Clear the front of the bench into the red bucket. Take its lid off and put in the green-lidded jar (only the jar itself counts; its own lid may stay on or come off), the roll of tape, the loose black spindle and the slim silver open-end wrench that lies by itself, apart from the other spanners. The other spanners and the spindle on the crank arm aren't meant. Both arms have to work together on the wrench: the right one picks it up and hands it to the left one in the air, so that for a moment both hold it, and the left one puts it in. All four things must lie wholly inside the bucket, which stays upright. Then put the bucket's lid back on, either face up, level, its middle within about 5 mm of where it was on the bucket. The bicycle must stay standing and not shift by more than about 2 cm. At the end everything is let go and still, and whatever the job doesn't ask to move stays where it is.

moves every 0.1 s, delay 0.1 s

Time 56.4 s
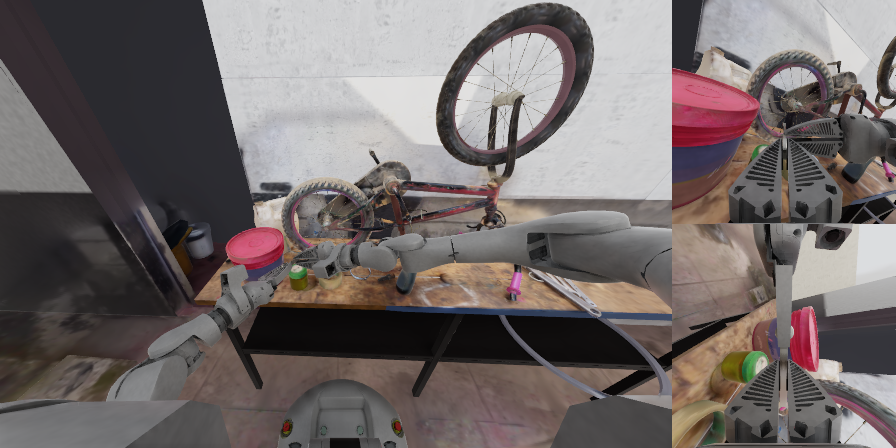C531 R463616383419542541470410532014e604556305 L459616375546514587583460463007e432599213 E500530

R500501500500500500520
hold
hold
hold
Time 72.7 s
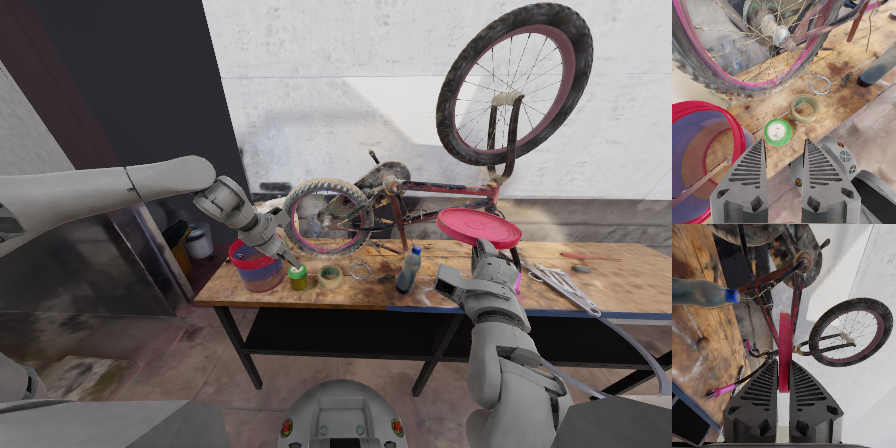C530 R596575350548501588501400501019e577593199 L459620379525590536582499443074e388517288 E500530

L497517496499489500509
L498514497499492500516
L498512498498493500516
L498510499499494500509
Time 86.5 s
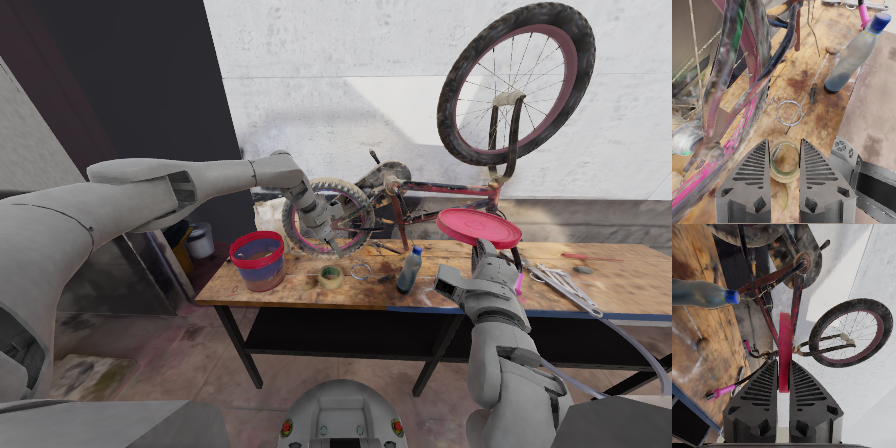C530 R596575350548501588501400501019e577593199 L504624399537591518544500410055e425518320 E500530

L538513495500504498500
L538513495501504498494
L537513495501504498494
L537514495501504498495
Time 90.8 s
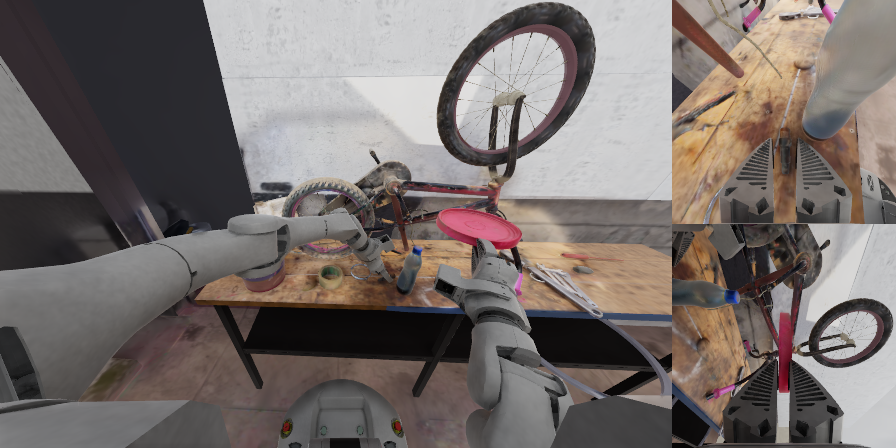C530 R596575350548501588501400501019e577593199 L557654397553583517523505403041e464542321 E500530

L502506497
L501502498
hold
hold
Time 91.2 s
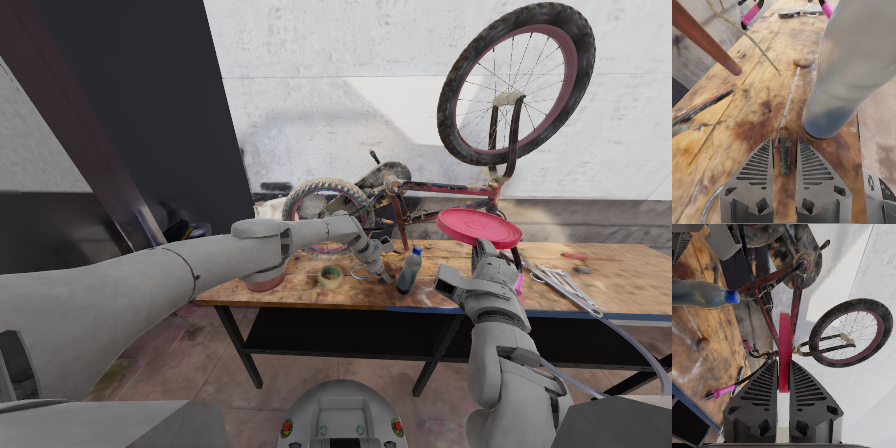C530 R596575350548501588501400501019e577593199 L557656397553583517523505403041e465544321 E500530

hold
hold
L500500500501500500460
L500500500501500500460
L499501500500500500478
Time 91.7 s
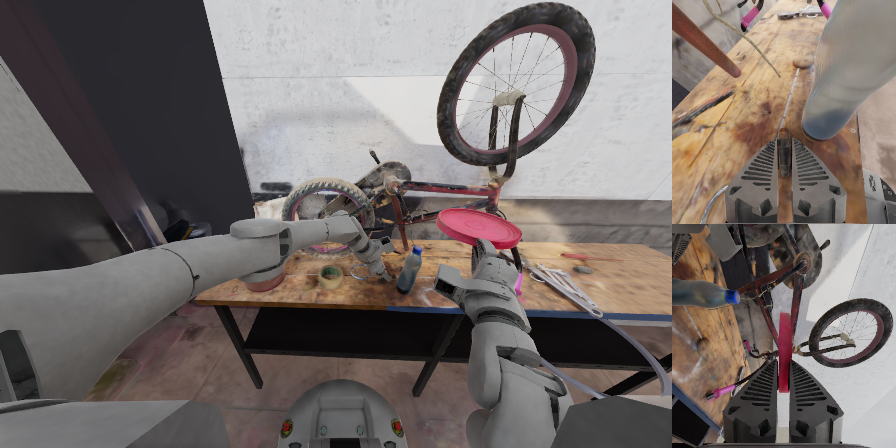C530 R596575350548501588501400501019e577593199 L558656397553583517522506403022e465544321 E500530

L499501500499499500478
L499501500500499500478
L487482498
L474463495500499501490
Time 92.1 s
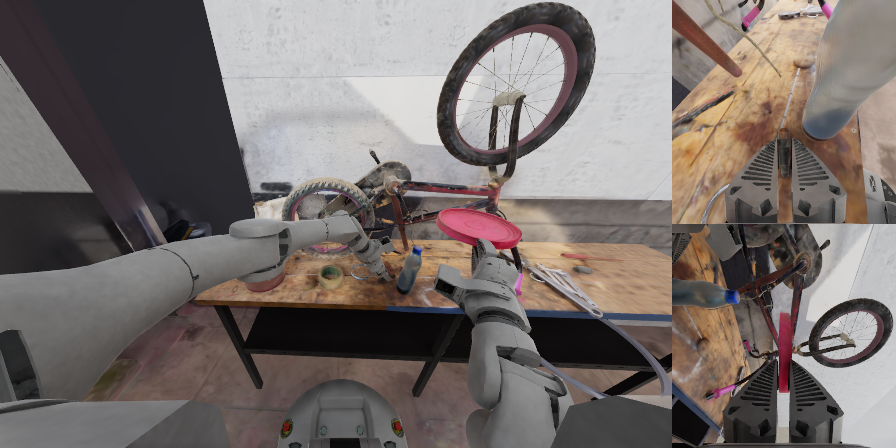C530 R596575350548501588501400501019e577593199 L557654395553583517523505403022e460542321 E500530

L463460503500498502490
L460468508501497504490
L463475508501497504490
L466476507501497503490
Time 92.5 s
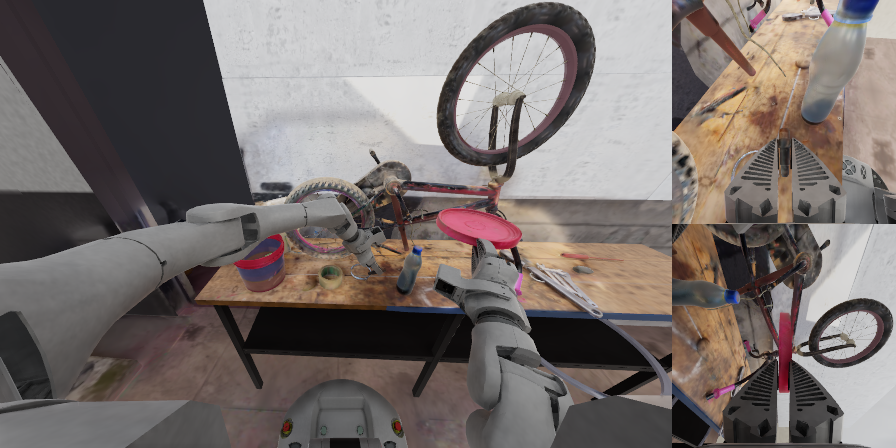C530 R596575350548501588501400501019e577593199 L544643395549585518525506403022e446537323 E500530

L467478508500497503490
L477483507
L477483505501498502490e483494498
L472481503500498503490e480492497
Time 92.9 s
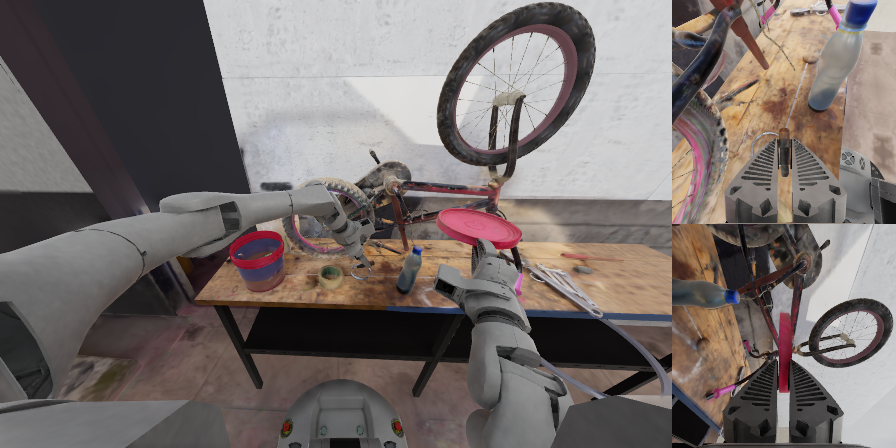C530 R596575350548501588501400501019e577593199 L532636397545587519528507404022e437532323 E500530

L476486503500498503490
L476484505501498503490
L472480506501498503490
L478483506
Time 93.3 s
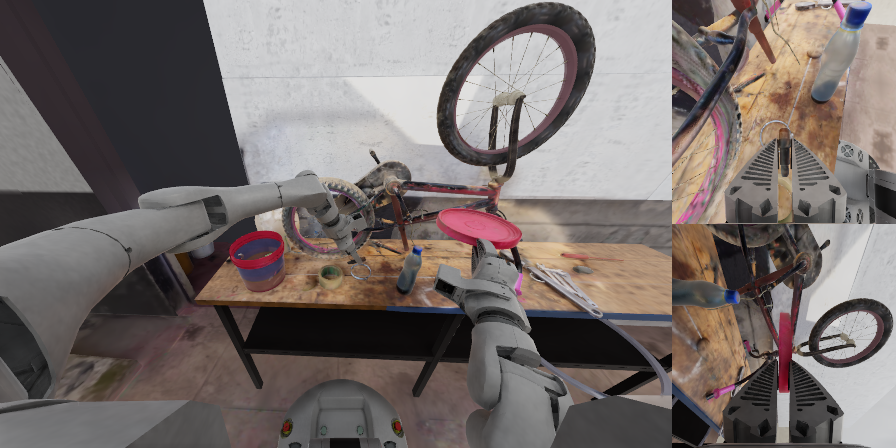C530 R596575350548501588501400501019e577593199 L522631398541589520530508405022e431529322 E500530

L477483505500498502490
L472481503500498503490
L477484504501498502490
L477484504501498502490
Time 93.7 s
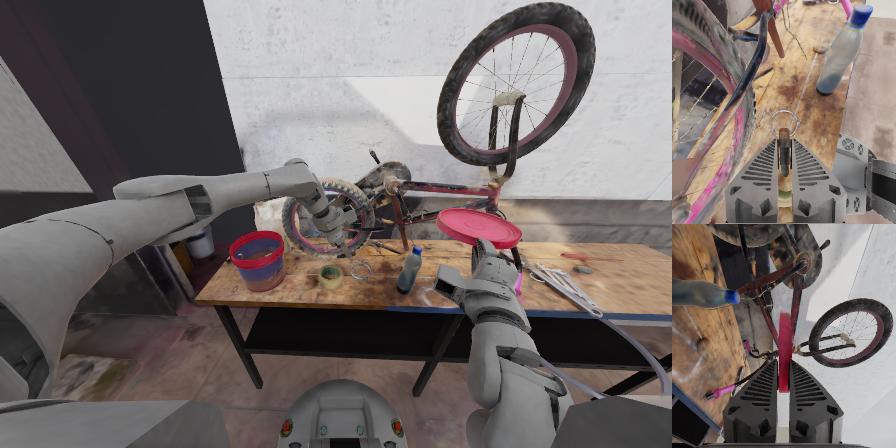C530 R596575350548501588501400501019e577593199 L512625399537590521533509406022e426524321 E500530

L472482503500498503490
L467479505500497504490
L477484505501498503490
L477484505501498502490
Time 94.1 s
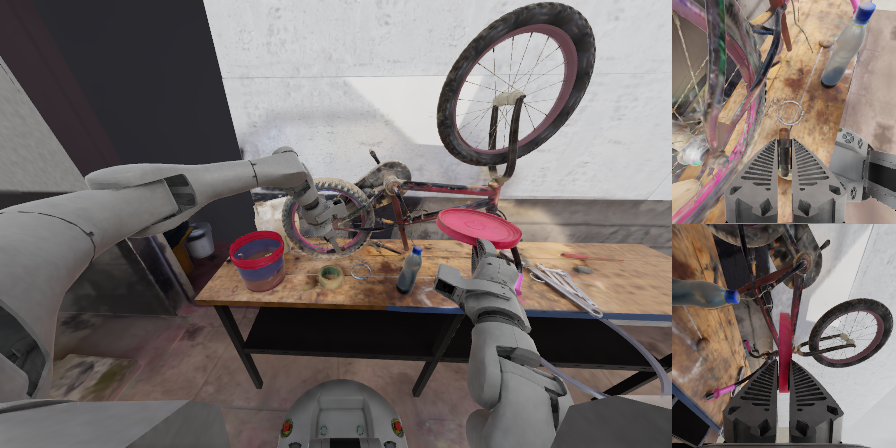C530 R596575350548501588501400501019e577593199 L500619400533592522536510407022e421519318 E500530

L470483504501498503490
L465480507501497504490
L476485505501498503490
L476485505501498503490
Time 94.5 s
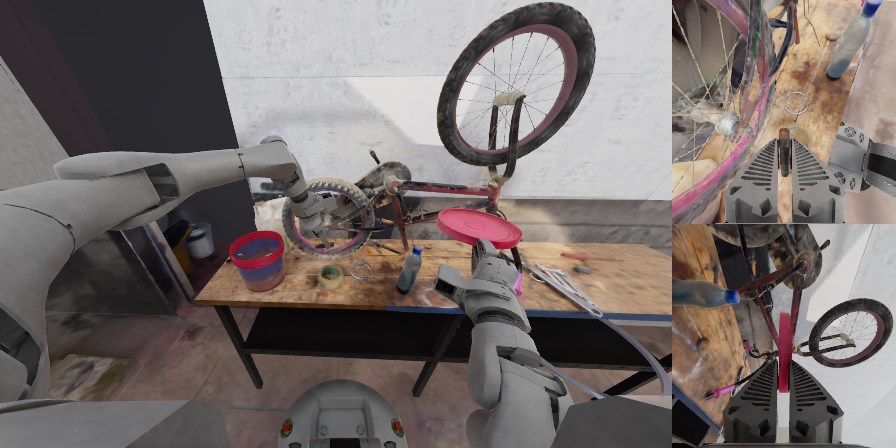C530 R596575350548501588501400501019e577593199 L490614401529593523538511408022e417515316 E500530

L469485504501497503490
L464482507501497504490
L475487505501498503490e495483494
L476486506501497502490
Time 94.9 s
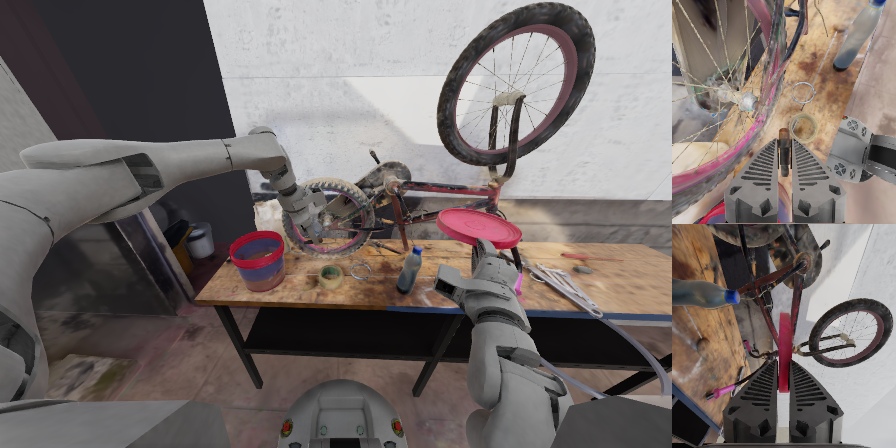C530 R596575350548501588501400501019e577593199 L479610401523595523540512409022e414510314 E500530

L471483507502497503490
L466484507502497504490
L478489504501498502490
L477491504501497502490
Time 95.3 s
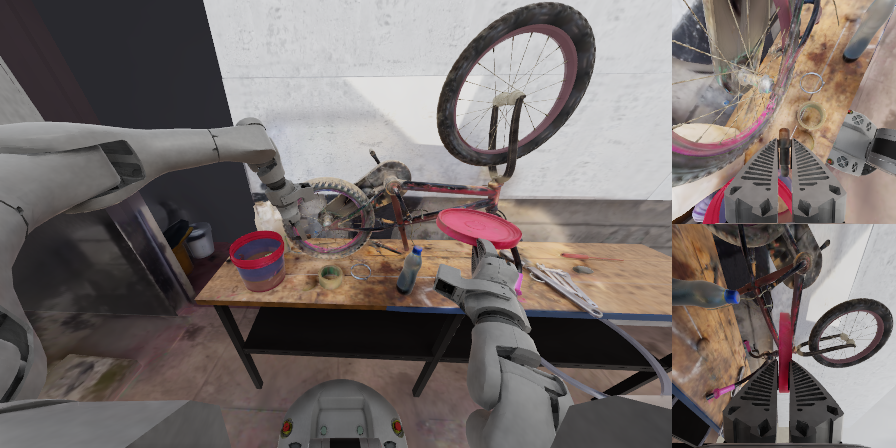C530 R596575350548501588501400501019e577593199 L467606402518595524543515411022e412505311 E500530

L469493504501496504490
L463492505502496504490
L463493505502496504490
L462495504502496504490e493490492
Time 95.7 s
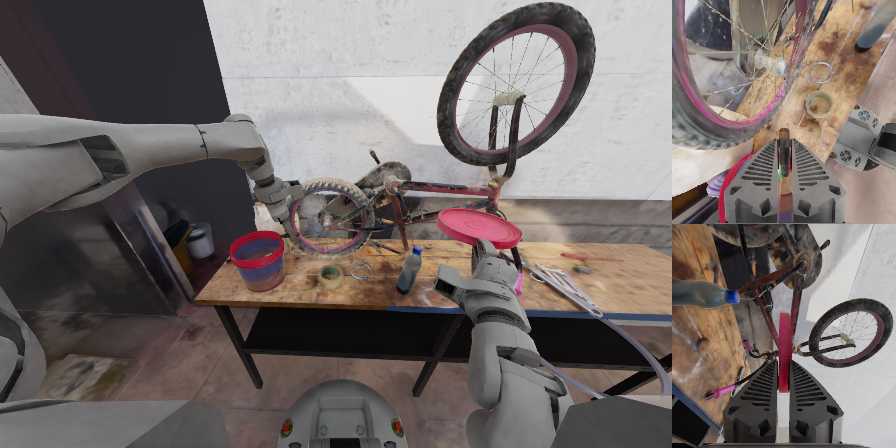C530 R596575350548501588501400501019e577593199 L455605403513596526547517414022e409503308 E500530

L465496504501496504490e495490493
L467496507502496503490
L466502507501496504490
L464507506501496504490
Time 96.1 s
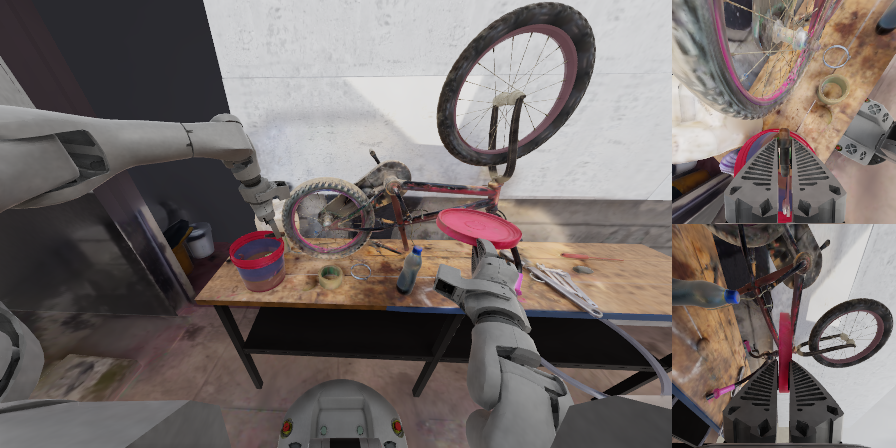C530 R596575350548501588501400501019e577593199 L440605404505596527551521417022e407502306 E500530

L470512507501496503490
L472519507500496503490
L473524505498497503490
L477527505498498502490
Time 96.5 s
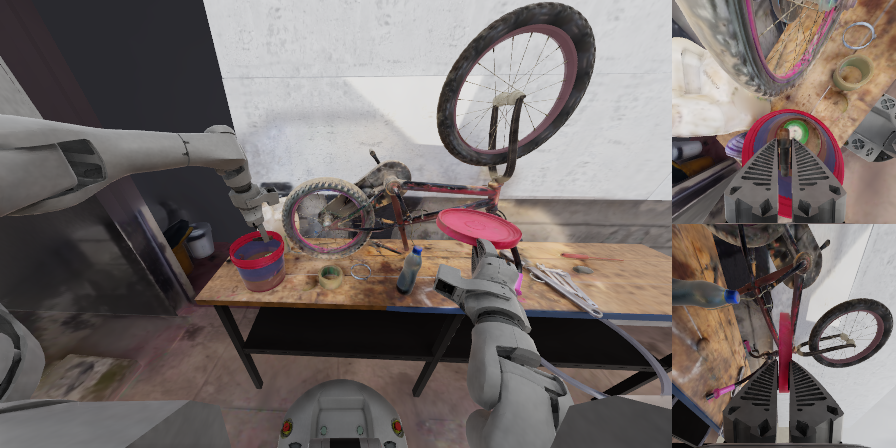C530 R596575350548501588501400501019e577593199 L427612406499596526555523420022e406504306 E500530

L482529505499498502490
L483531505498498502490
L484533504498498502490
L487534503
